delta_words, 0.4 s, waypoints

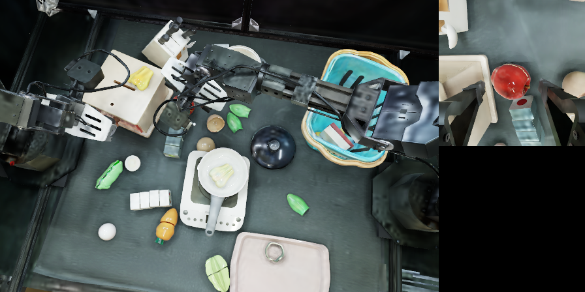R -74 641 303, -27 95 13, 83 30 -48, 61. L -269 610 216, 14 95 27, -92 2 40, 45. Camera 714, 0 96 26, 100 0 0

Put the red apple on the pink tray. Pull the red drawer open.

R left 17 down 53 away 4 tipaway 0 L right 5 down 46 away 14 tipleft 1 close 1
